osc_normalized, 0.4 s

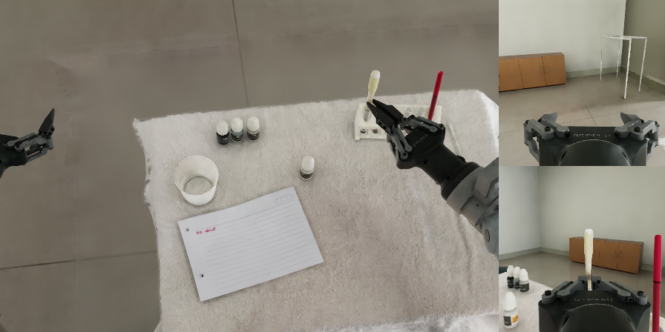R 535 -344 91, 78 61 -9, 62 -79 1, 7. L 538 212 96, 95 -16 -27, -17 -99 -2, 102. Camera 12 -143 957, 43 0 -90, -1 -100 0

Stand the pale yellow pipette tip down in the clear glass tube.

[-0.001, -0.003, -0.007, 0.000, 0.000, 0.000, 0.57, 0.000, 0.000, 0.000, 0.000, 0.000, 0.000, -1.00]
